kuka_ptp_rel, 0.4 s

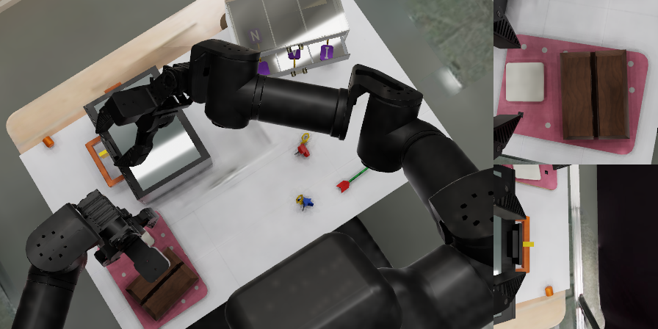R joints -41 -15 55 -73 -8 28 52, 483 117 118, 2 71 -71, 100 -3 0, 68. L joints -31 44 -55 -98 -48 -34 -82, 320 183 44, 0 0 -100, -18 98 0, 83. Camera 145 22 1338, 14 -9 -99, -54 -84 0

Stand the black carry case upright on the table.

R: PTP_REL {A1 -1.63, A2 0.54, A3 3.06, A4 2.65, A5 -2.96, A6 -1.62, A7 -2.19}
R: GRIP(67.8)
L: GRIP(81.6)
